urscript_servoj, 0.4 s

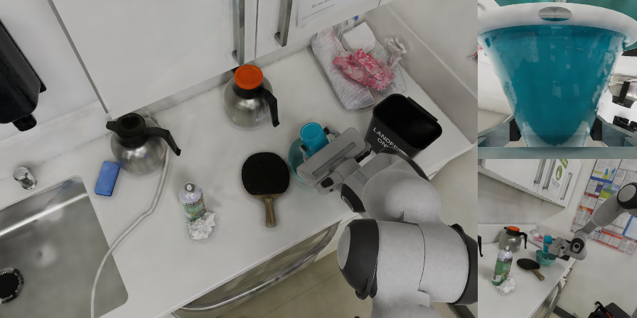R joints -14 33 2 -120 131 110 49, 669 -15 179, 84 55 -1, -53 80 -27, 72. Camera 84 206 1212, 46 0 -89, -2 -100 -1
servoj([-0.2497, 0.5690, 0.0414, -2.0917, 2.2790, 1.9280, 0.8548])
rq_move(19)

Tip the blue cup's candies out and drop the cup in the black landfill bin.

servoj([-0.3294, 0.4919, 0.0274, -2.0680, 2.3215, 1.9761, 1.0477])
rq_move(21)
